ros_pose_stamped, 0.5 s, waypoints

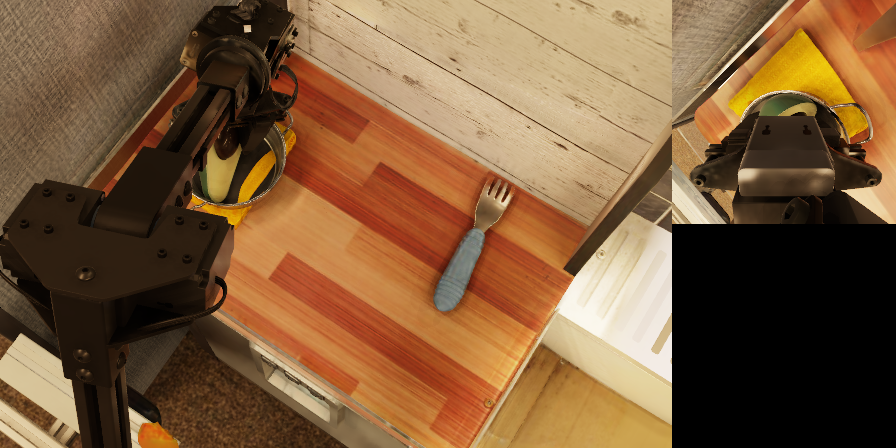R 305 174 44, -24 19 -95, 75 -58 -31, 35. Camera 86 -103 768, 28 20 -94, 58 -81 0
pose: {position: {x: 0.3046, y: 0.1737, z: 0.0441}, orientation: {x: -0.887, y: -0.436, z: 0.066, w: 0.140}}
gripper: {position: 0.0349}

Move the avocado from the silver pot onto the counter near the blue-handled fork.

pose: {position: {x: 0.3165, y: 0.1652, z: 0.0774}, orientation: {x: -0.891, y: -0.428, z: 0.067, w: 0.137}}
gripper: {position: 0.0279}
